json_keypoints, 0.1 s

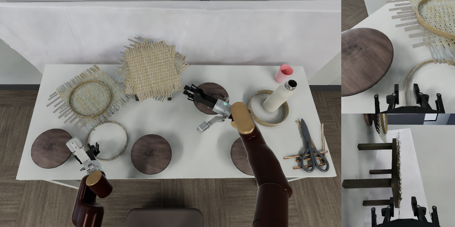R 632 -101 154, 48 88 0, 1 0 100, 34. L 394 331 46, 64 47 -60, 59 -81 0, 29. Camera 150 -7 994, 40 -2 -91, 1 -100 3
{"right": {"points": [574.2, -206.3, 154.8, 631.8, -101.2, 127.5, 632.2, -101.2, 181.5]}, "left": {"points": [317.0, 273.8, 117.9, 408.6, 311.1, 45.7, 379.8, 350.4, 45.9]}}

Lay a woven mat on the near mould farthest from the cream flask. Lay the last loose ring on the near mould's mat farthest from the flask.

{"right": {"points": [579.8, -196.6, 155.5, 637.5, -91.5, 128.7, 637.8, -91.6, 182.2]}, "left": {"points": [317.5, 273.8, 107.7, 409.5, 310.6, 35.4, 379.9, 350.9, 35.7]}}
